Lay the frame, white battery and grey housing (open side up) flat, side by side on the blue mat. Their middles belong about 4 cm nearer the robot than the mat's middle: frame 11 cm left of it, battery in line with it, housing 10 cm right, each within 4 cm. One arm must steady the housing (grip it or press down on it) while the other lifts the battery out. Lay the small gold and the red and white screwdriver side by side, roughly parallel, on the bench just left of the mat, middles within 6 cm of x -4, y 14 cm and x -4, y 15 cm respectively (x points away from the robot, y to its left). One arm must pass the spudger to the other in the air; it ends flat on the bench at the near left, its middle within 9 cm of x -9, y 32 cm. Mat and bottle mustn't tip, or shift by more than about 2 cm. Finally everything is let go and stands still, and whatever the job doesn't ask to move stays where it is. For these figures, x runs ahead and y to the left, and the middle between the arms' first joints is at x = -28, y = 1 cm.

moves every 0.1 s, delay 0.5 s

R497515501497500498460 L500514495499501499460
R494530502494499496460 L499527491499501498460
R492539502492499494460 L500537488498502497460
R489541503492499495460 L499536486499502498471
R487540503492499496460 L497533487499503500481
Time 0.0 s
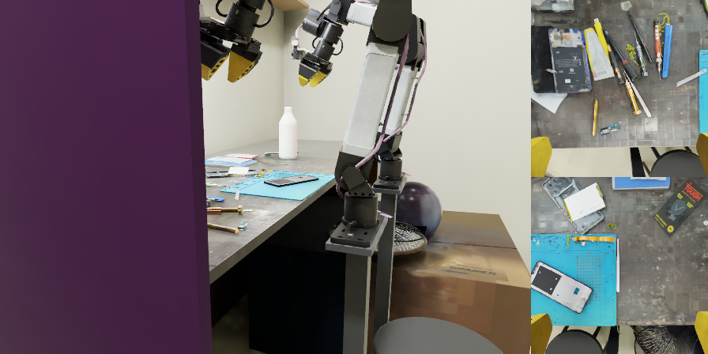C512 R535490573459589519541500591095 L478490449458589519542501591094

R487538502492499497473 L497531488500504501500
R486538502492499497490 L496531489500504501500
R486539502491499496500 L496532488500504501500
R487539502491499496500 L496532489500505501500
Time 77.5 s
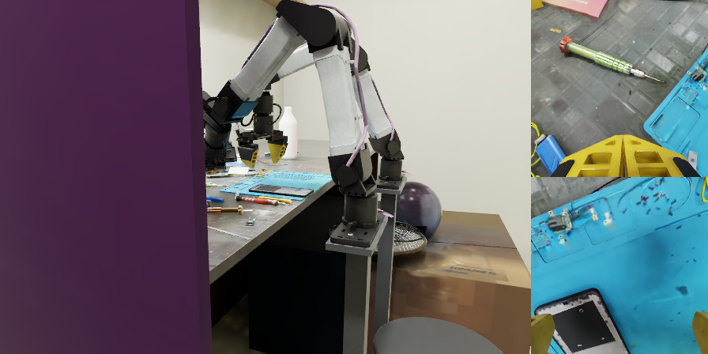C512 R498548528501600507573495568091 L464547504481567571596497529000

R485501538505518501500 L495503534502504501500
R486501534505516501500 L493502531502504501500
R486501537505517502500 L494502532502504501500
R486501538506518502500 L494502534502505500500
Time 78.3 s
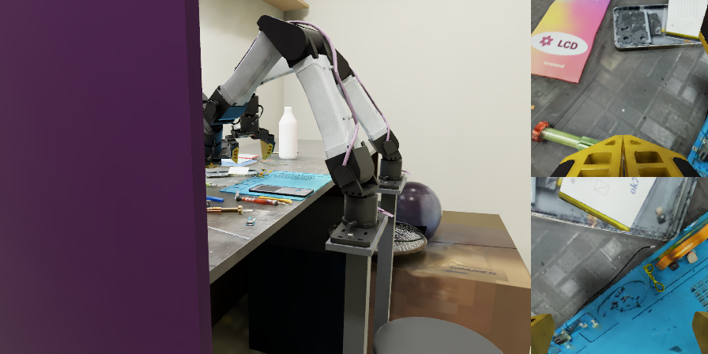C512 R488548549500599514591494541091 L461547525487564575598499518000

R491502529504514501500 L500505530502505498500
R495502524504512500500 L501506527501505498500
R494502521503511500500 L499505529502505498500
R496503516503508500500 L501506520501504498500
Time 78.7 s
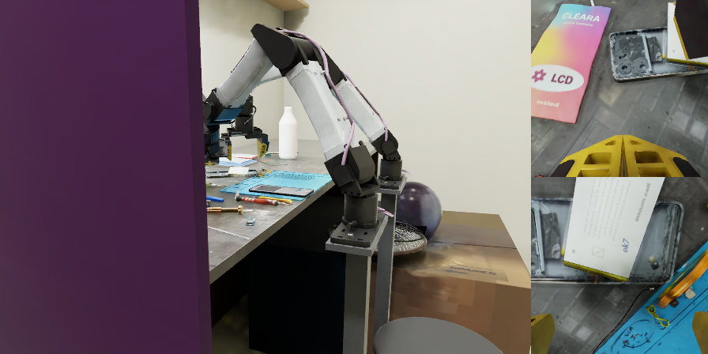C512 R483547559499598518597496525091 L459546536490562577599501513000

R498504513502507499500 L502507515501504498500
R500503510502505499500 L501507513500504498500
R498503510502505500500 L500506514501504498500
R499503509502504499500 L500506513501503498500
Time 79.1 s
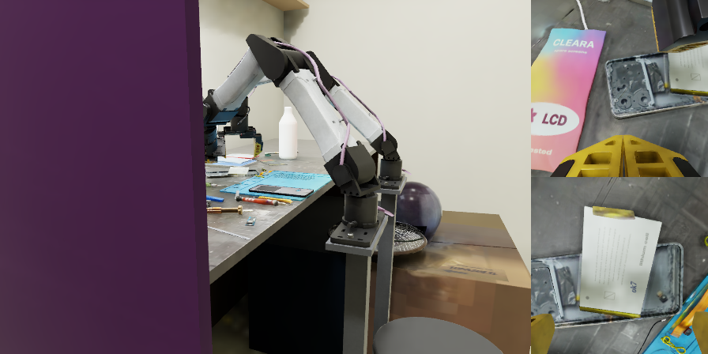C512 R479547568499598522599498512091 L457547546493561579600501508000

R499503509502504499500 L503507511501503498500
R498503509502504499500 L503507510500503499500
R499504509502504499500 L502507510501503499500
R499503509502503500500 L501506510501503499500
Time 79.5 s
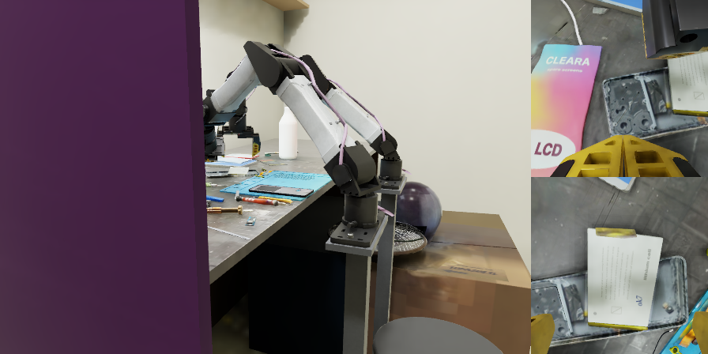C512 R478547571499597523600499506091 L456547552496559580600501504000

R500504508501503499500 L501506508501503499500
R500504506 L501506506
R500503505 L502506503
R500504504 L502506502
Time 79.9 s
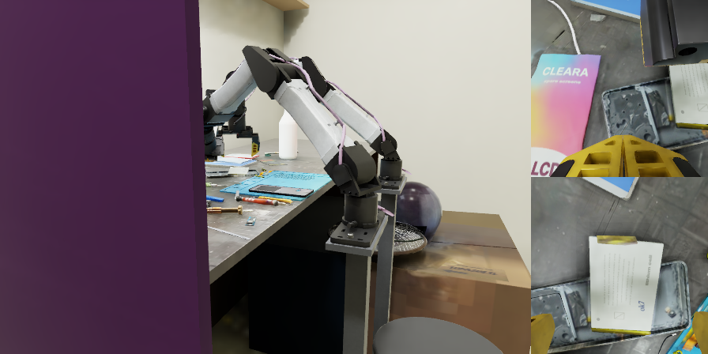C512 R477547573499597524600500504091 L457547555497559581600501503000

R500503504 L502506501
R500503504 L502506502
R501502503 L501505501
R501501502 L501503501
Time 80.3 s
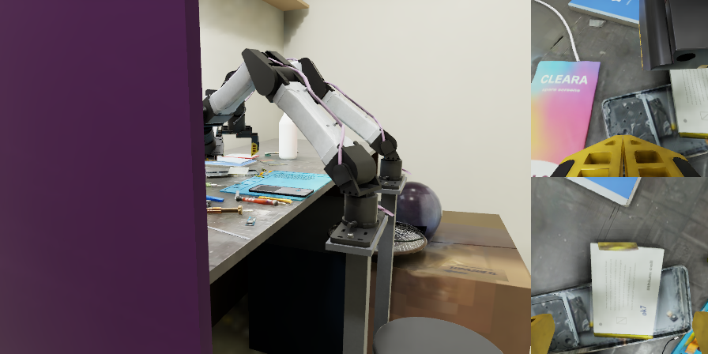C512 R477547574500597524600500503091 L456547557498558581600501502000

hold
hold
hold
R500508501500503501500 L499506506
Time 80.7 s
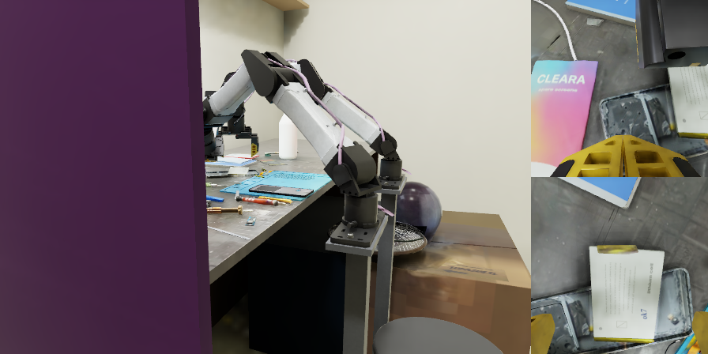C512 R477548574501597524600499501091 L457548558500559581600500500000

R500516502500507501500 L499513512
R501516502500507501500 L500513511
R500517502500505501500 L500517509
R499518502500503501500 L498514506
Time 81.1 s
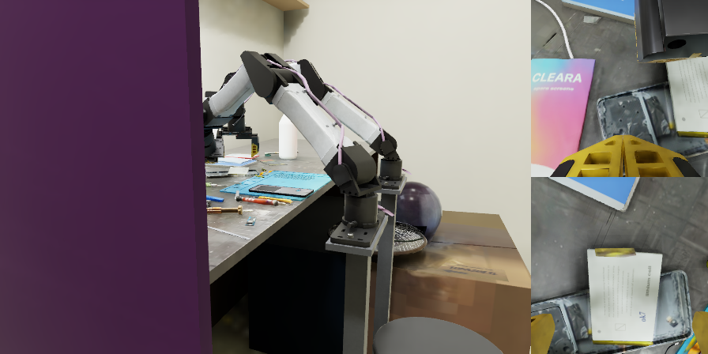C512 R477548575501597525600499501091 L457549558500559581600500500000

R499518502 L495512506
R498516502 L494510506501497501500
R498512502 L495506505501497501500
R498511501 L495504504501497501500
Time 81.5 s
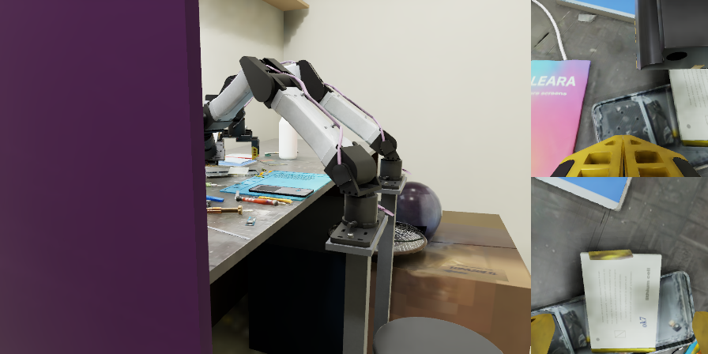C512 R478552575502597524600499496091 L458553561502559581600499498000

R499512500 L494504503501497502500
R500514500 L493506502501497502500
R500514500 L494509501500497501500
R500512500 L494510500
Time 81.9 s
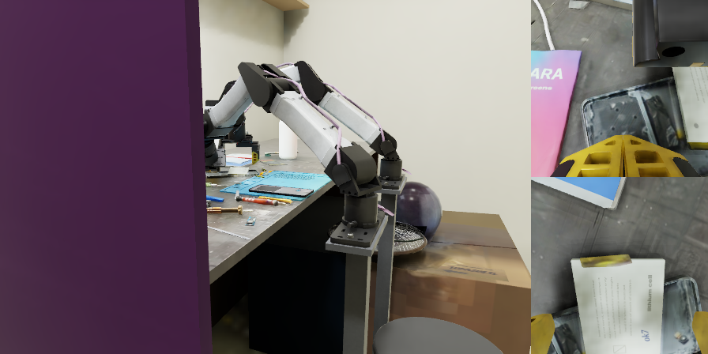C512 R478555576502597524600499494091 L459558562503559581600499498000

R499509500 L495507500
R499507500 L495505500500497501500
R500506500 L495505499500497501500
R500506500 L495505499499497500500
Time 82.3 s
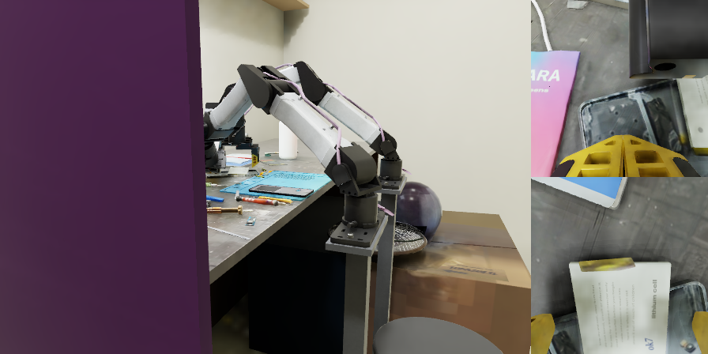C512 R478557576502597525600499494091 L458558562502559581600499497000

R501506500 L496506499
R501505499 L496505498499497500500
R501504499 L496505498
L497505498
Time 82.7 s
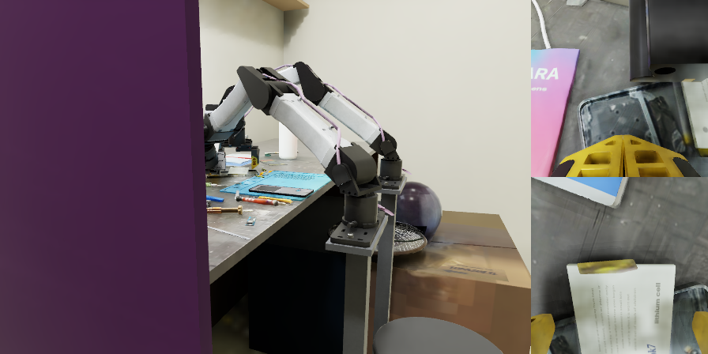C512 R477558576502597525600499494091 L458559563502558581600500497000

L498506498
L499505498
L500505498
L501505498
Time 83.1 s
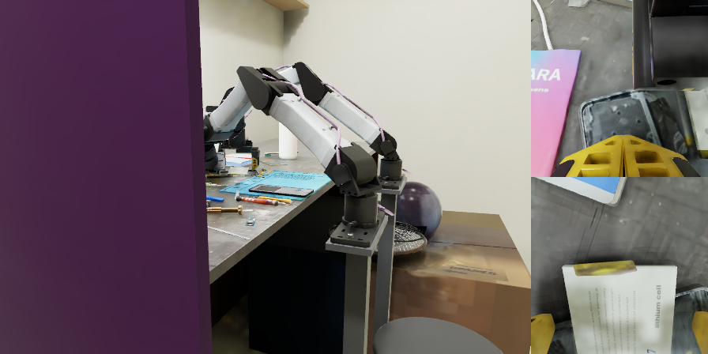C512 R478560576502597525600499494091 L458559563501558582600500498000

L502505498
L501505498
L501505498
L501505498
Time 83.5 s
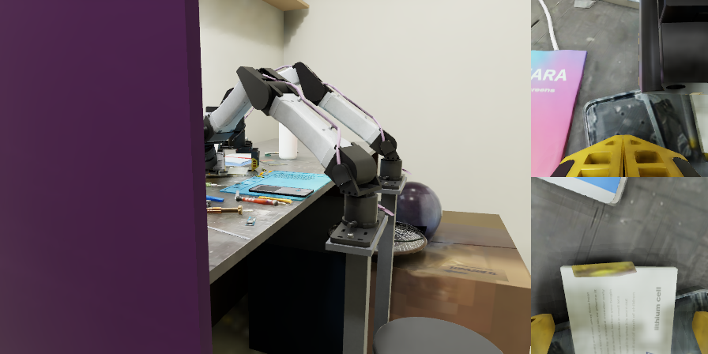C512 R477560576502597525600499494091 L457559563500558582600501500000

L502505498
L502505498
R500500500500500500463 L502505498
R500500500500500500463 L501505498
R502500499500500499480 L502505498
R502500499500500499490 L502505498
R502500499500500499490 L502504498
R502500499500500499490 L501504498
R503492501 L501504498
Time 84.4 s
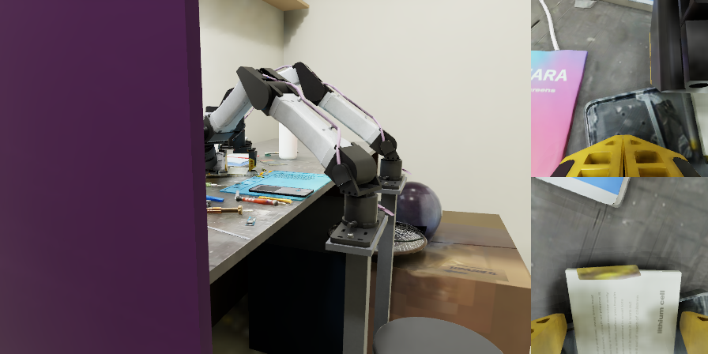C512 R477560576501597525600500494070 L457559563500557582600501500000

R503486502 L501503499
R503481503 L501502499
R501477504 L501502499
R498478505 L500501499499500500500
R497480505
R497481505
R496480505 L500500500
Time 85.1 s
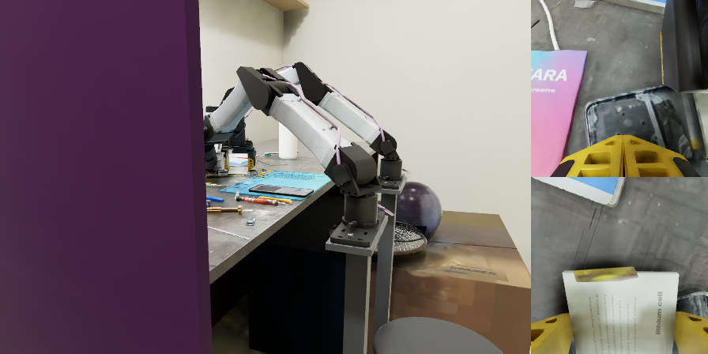C512 R478559576503597525600498494065 L457559563500557582600501500000

R496481505
R496483505
R496486505
R495488504
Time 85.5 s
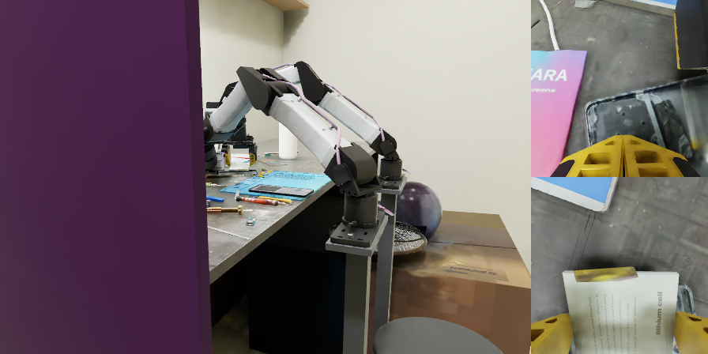C512 R479556576505597524600497493065 L457559563500557582600501500000

R495490504
R494490504501499503490
R494490504501499503490
R493491504501499503490
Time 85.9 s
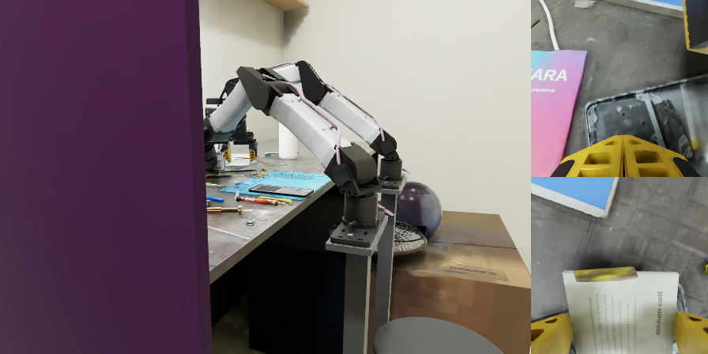C512 R479553577505597524600497493065 L457559563499558582600501500000

R495494503
R498498502
hold
hold
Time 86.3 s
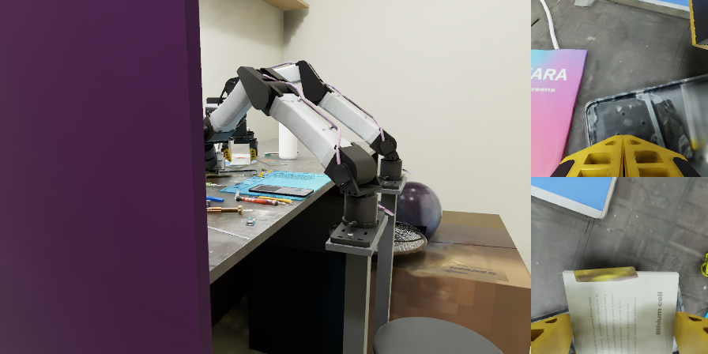C512 R479552577505597524600497493065 L457559563499558581600501500000

hold
hold
hold
hold
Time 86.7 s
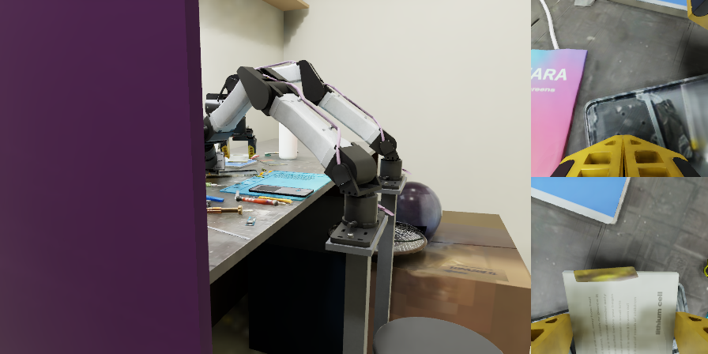C512 R478550578502597525600499494065 L457559563499558581600501500000

hold
R505499492499495500490 L500490503
R511499485498490500490 L500480506
R519497475497484500490 L500480506
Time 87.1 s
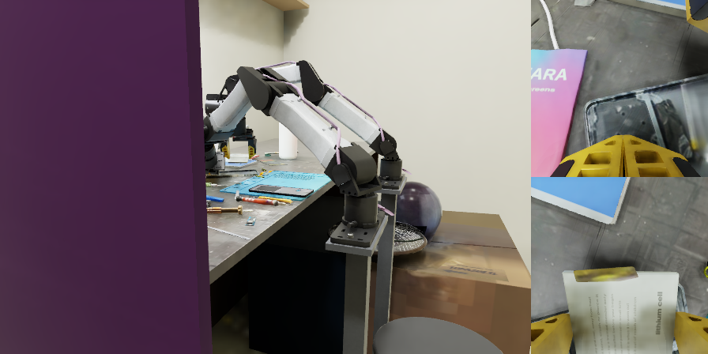C512 R478550578503597525600499494065 L457559563499558581600501500000

R517482470497480504490 L499480505
R511471465498476509490 L497480506504500502500
R508471462497474510490 L496480506505500503500
R510478461497473509490 L496480506505500503500
R512485463496473507490 L496480506505500503500
R515488463496473506490 L496480506505500503500
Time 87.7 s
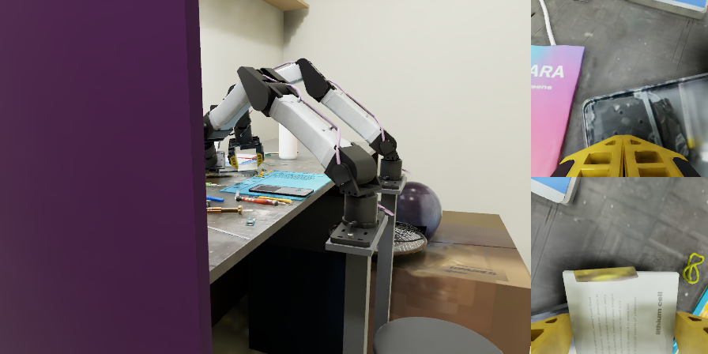C512 R489557573511597521599488504065 L458559563501561579600498500000

R515487463496473507490 L496480506505500503500
R515485462496473508490 L496481506505500503500
R515485461497473508490 L496481506505500504500
R515486461497473508490 L496481506505501504500
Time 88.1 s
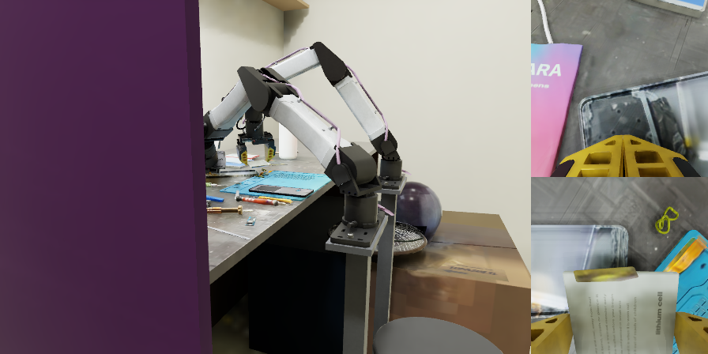C512 R494552564504598520596491526065 L458559563501561579600498500000

R516488461497473507490 L496482506505501504500
R516490463496474507490 L497474505502501504500
R516491465496474507490 L498466503500501504500
R513493469497475507490 L497458494495500504500
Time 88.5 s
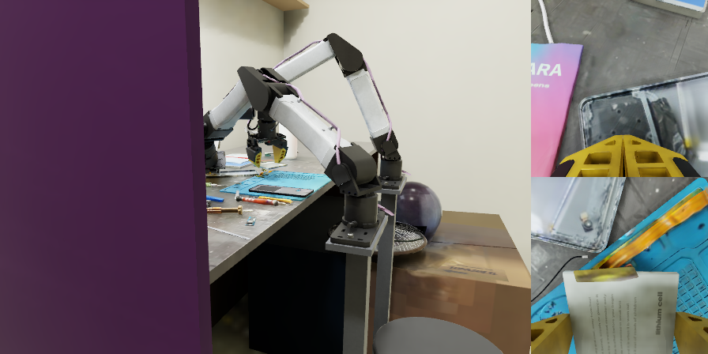C512 R504552552499599516584492553065 L458559563501561579600497501000

R511495471497475507490 L496456483489500504500
R506495478497481507490 L497466480488500503500
R506499479497484507490 L494480469487500502500
R505501479497488507490 L495498461485500501500
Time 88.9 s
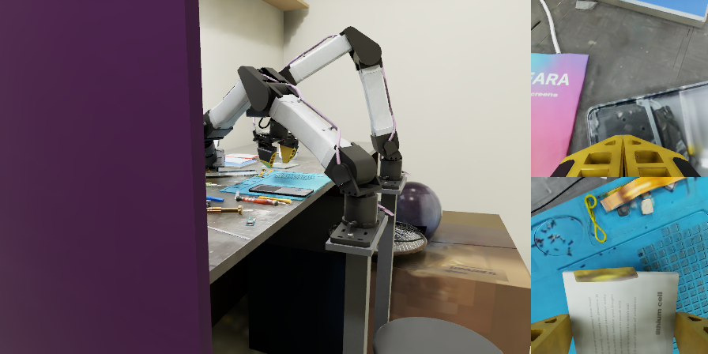C512 R512551542495599513568494573065 L456555565500559581600500500000

R507502478497489506490 L491508456484499500500
R502498482497492506490 L491509464487499500500
R499501486497495507490 L493506469489500500500
R498504488497498507490 L496501474491500500500
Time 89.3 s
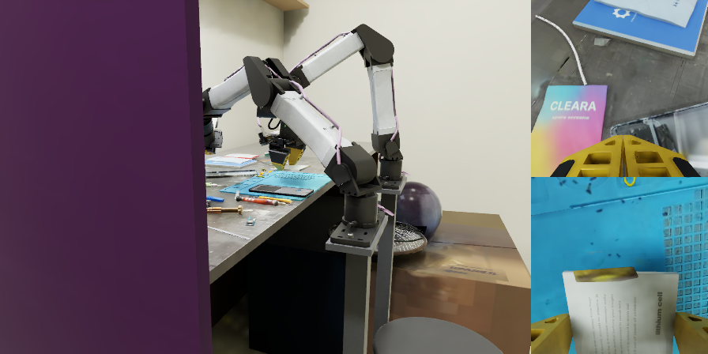C512 R517552536492599511552495585065 L455540564497562578600506499000

R500507488497498506490 L496497476492501501500
R499505489497499506490 L494496477493500501500
R497502490497499506490 L495495481495500501500
R496502491497500506490 L496495482495500500500
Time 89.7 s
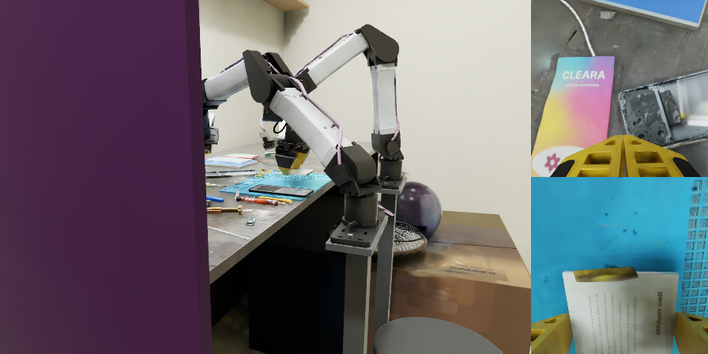C512 R519554532491599510545495589065 L452542554496570571600505500000

R496502492497500505490 L497496483495500500500
R497504492497500505490 L497496483495500500500
R498506493497500504490 L496498482494500500500
R499507493498500504490 L496498482494500500500
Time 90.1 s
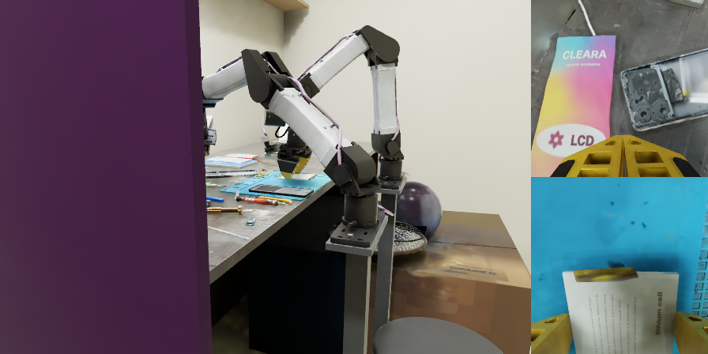C512 R521557531490599509544496590065 L451543551496574568600506499000

R498505493498500503490 L496497485495500500500
R498503493498500503490 L498501487496500500500
R498502493498500503490 L500503489496500499500
R499502493498500502490 L501505489496500499500
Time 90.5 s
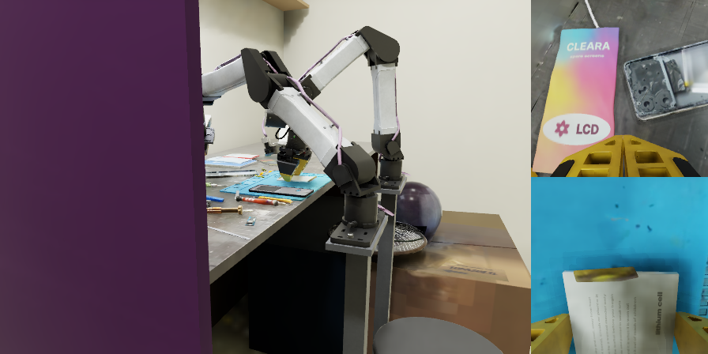C512 R520559531488599509544497590065 L450542548496576565600506499000

R500502493498500502490 L501505489496500499500
R500502494498500502490 L501504490496500499500
R500501495 L501504491497499498500
R499500496 L501502493
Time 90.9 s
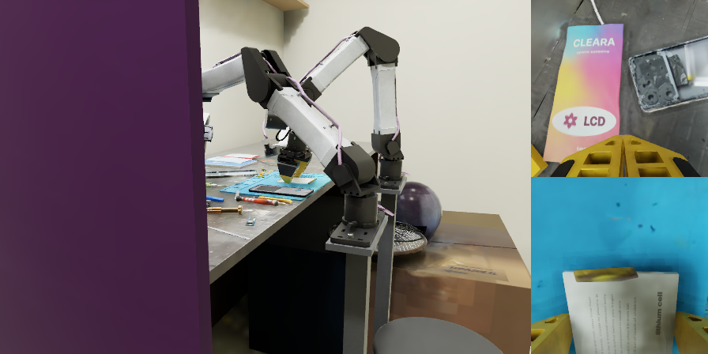C512 R520560530487599509543497590065 L449540547495576565600507499000

R498498497 L501501496
R499498498 L501500498
R500498499
hold
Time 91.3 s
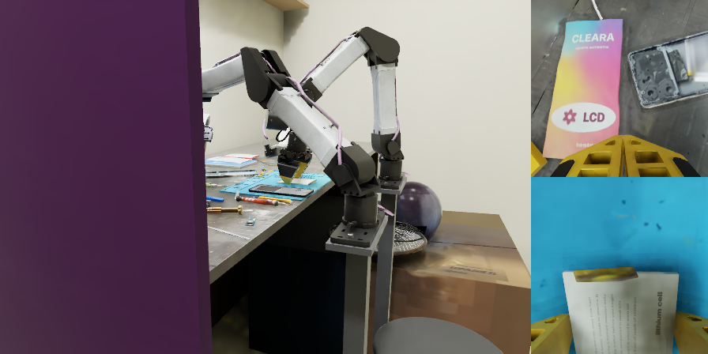C512 R520560530487599509543498590065 L449541545496577563600507499000

R500498500
R500498500
R500498500
R500498500
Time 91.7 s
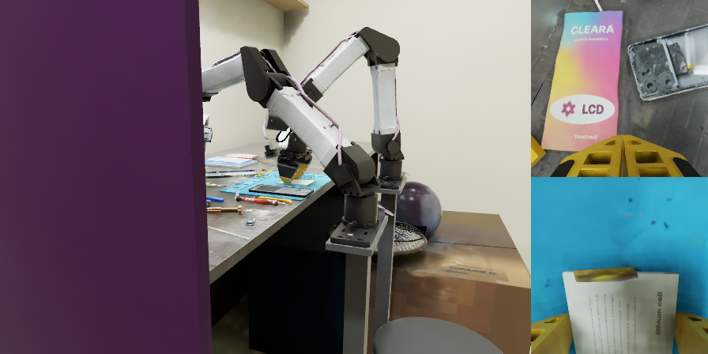C512 R520561529486599508544499590065 L449541544496578562600506499000

hold
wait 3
R500500501500500500530
R500500501500500500530
R500500500500500500520
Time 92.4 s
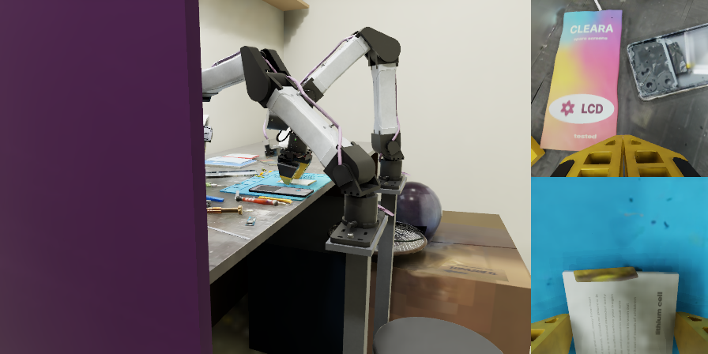C512 R520560529485599507544500590065 L449541544496578562600505499000

hold
hold
hold
R500493501 L507497488498496498500
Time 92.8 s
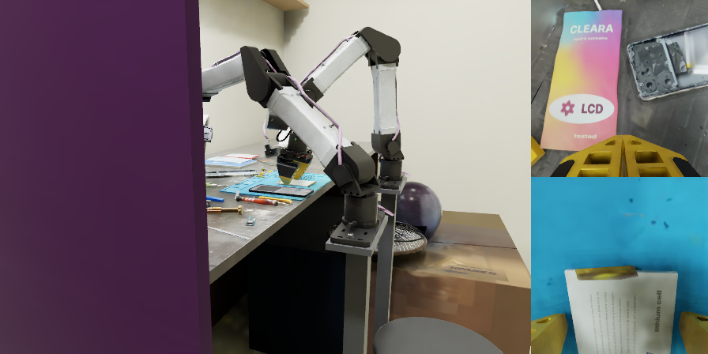C512 R520560529485599507544500590093 L449541544496578562600505499000

R500486501 L514495474496491496500
R500481501 L517491467495488495500
R490474506500497500500 L512484466496485497500
R482471513500494500500 L508484467496484498500
R479472516500492499500 L509491467495483497500
R476482523500488498500 L510495466494483496500
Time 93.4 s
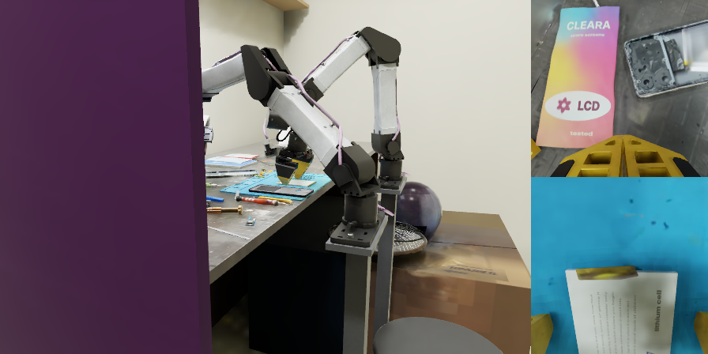C512 R520559529485599507544500590093 L453543540498581559600501501000

R475493525500484495500 L511497465494483496500
R472502528501482494500 L511496464494482496500
R470505528501480494500 L511495463494482496500
R468504528500479496500 L511494463494482496500
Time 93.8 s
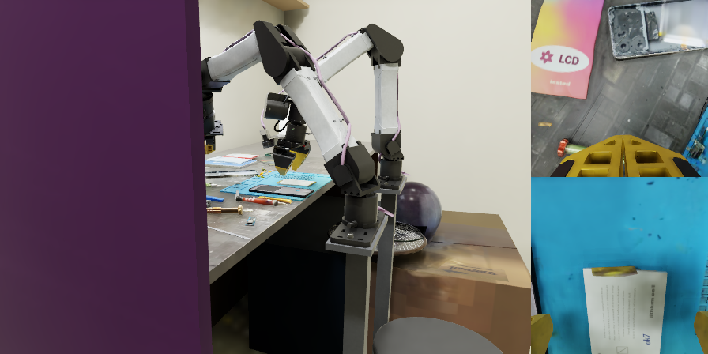C512 R515550531481598506541502591093 L459537528494583555599497514000

R467504528500479497500 L513496462493482496500
R478505519499484497500 L509501472494486496500
R479507518499484497500 L510502471493486496500
R476507520499483497500 L512502468493485495500
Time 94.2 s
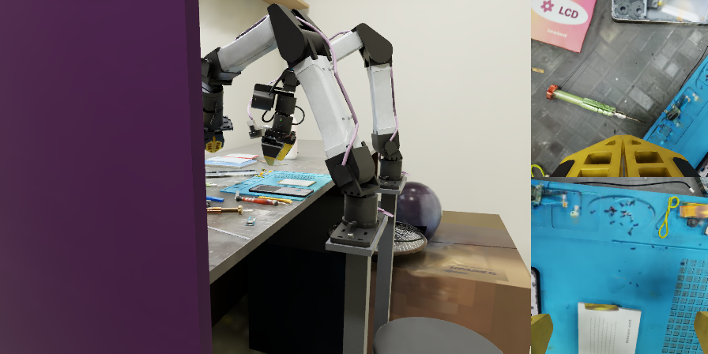C512 R507547539483598505531501595093 L464535518491586550596494528000

R468508525499481497500 L517502460492483494500
R477508520499486497500 L511500470494487496500
R481509518499486497500 L511499469494486497500
R481509518499485497500 L514501466493484496500
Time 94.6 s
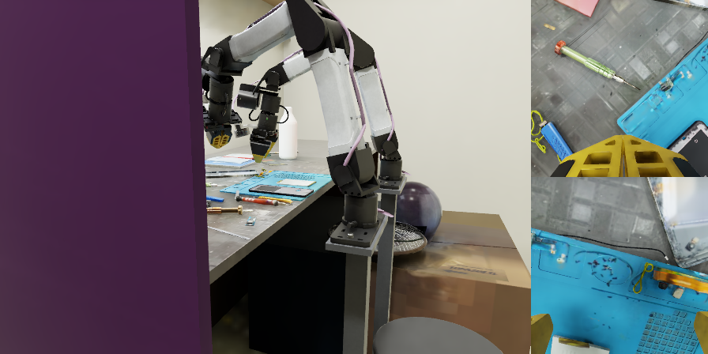C512 R497547547482598503515500599093 L469531509486588545591493542000

R476509521499485497500 L518503460492483495500
R477510521498486497500 L518499457492481495500
R483512519498487496500 L518498457492480496500
R488511514498488496500 L518500458492481496500
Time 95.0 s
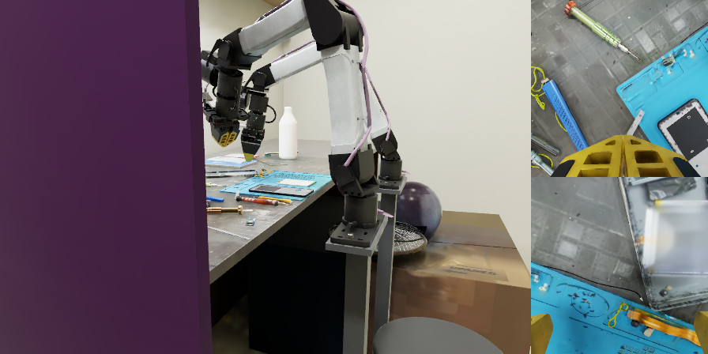C512 R488547554482598501502499600093 L473529500483590540584493553000

R490512511498489496500 L520501456492481496500
R492512509497491496500 L519501456492481496500
R493512509497492496500 L518502458492481496500
R497513506497494496500 L512504469492486496500
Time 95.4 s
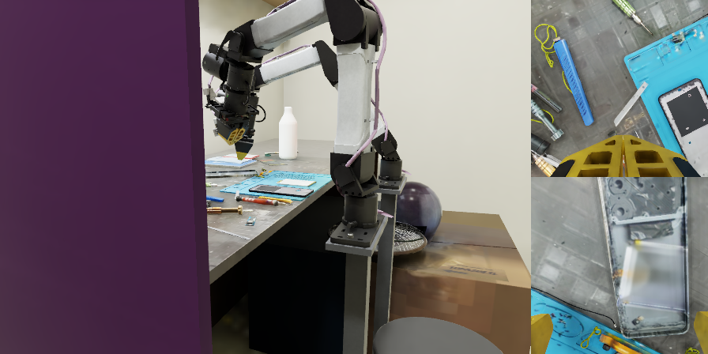C512 R478546561481598500488498599093 L480526488478592533574493567000

R501513503497496496500 L511505474493488496500
R503513501497498496500 L509506476493489496500
R502512501497499496500 L510505476494489497500
R501512501498499497500 L508503478494490497500
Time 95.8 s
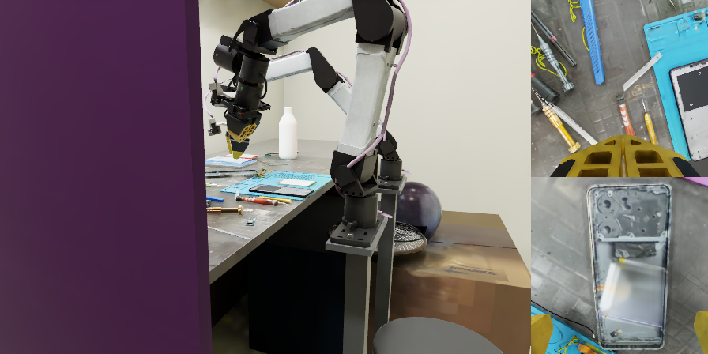C512 R473546565481598498479498598093 L486523476474593527561494579000

R500513502498499497500 L507504481494492497500
R501512501498500497500 L505506483494493497500
R501508501 L505506484494494497500
L505505485495494497500
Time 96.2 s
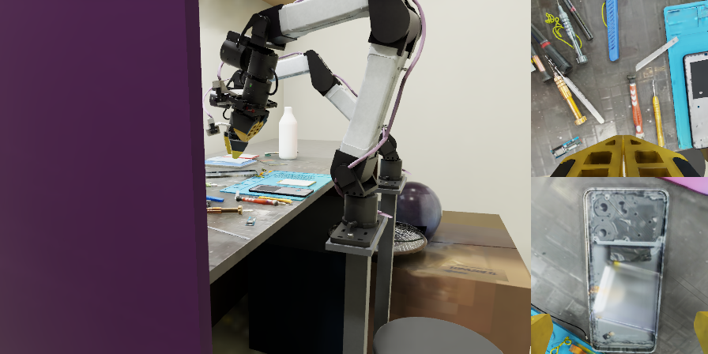C512 R473546565482598498476498597093 L489522470473594522553496585000

R499497500 L505504485495494498500
R499497500 L504505487495495498500
R499498500 L503506489495496497500
L501507492495497497500
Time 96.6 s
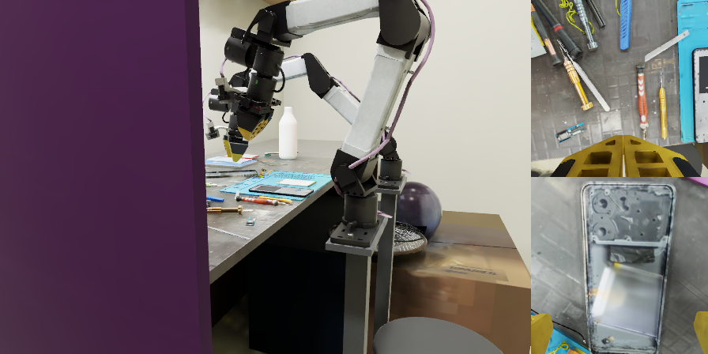C512 R474550565485599496476501597093 L491521466472594519548496588000

L500507493495497497500
L500507494495497498500
L500507494495498498500
L500506495496498498500
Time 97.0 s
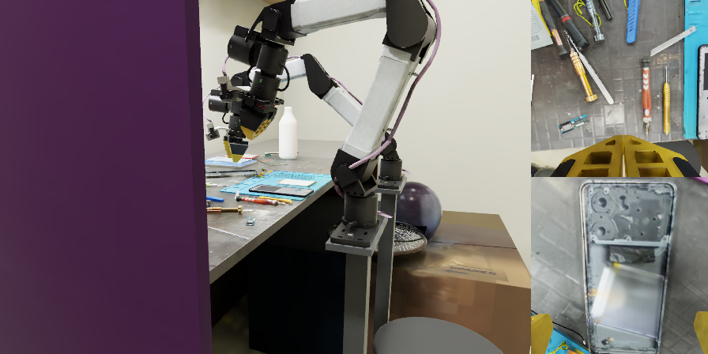C512 R473549565485599495476501597093 L493521464471594518545497589000

L500505497497499498500
L500504499
hold
hold
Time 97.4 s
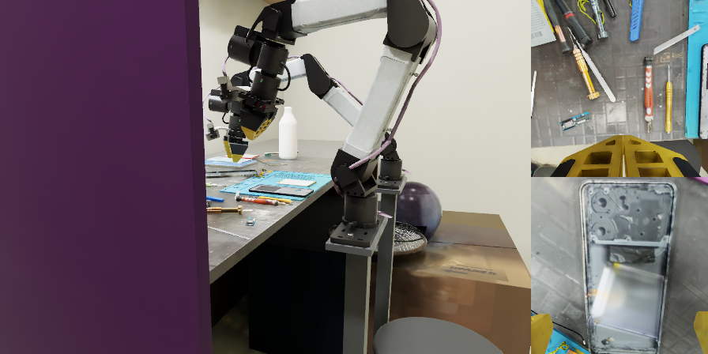C512 R473549565485599495476501597093 L493521463471594516543498590000

hold
hold
R499508501500501500500
R498516501500503500500
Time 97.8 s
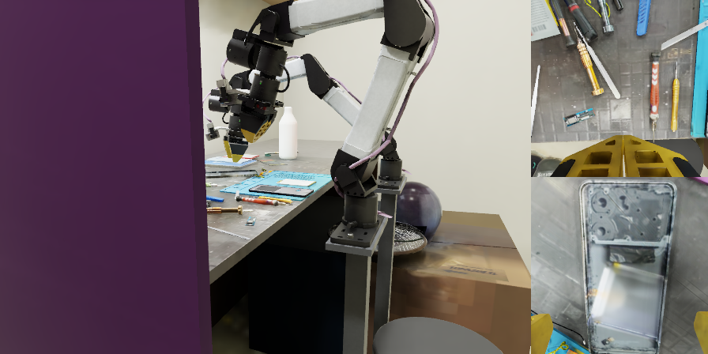C512 R473549565485599495476501597093 L493522462473595513542500591000

R499517501
R499519501
R497519502
R497521502
R497520502
R498517502
R499517501
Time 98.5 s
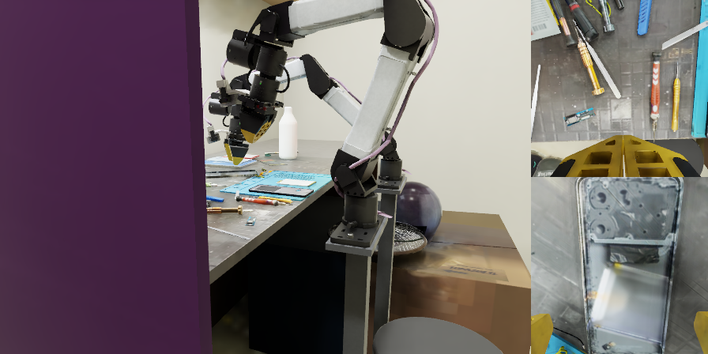C512 R474552565486599495477501597093 L493522462473595513542500591000

R499517501
R500519501
R500520501
R501518501
